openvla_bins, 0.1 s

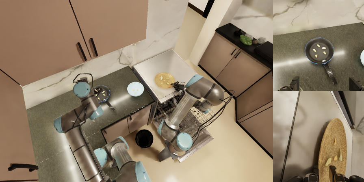R 390 -63 1501, -61 -26 75, -35 -75 -55, 22. L -306 16 961, -13 8 99, 95 -27 15, 88. Camera 1960, 0 -53 -85

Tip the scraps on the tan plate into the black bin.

128 128 128 128 128 128 58 128 128 128 128 128 128 255
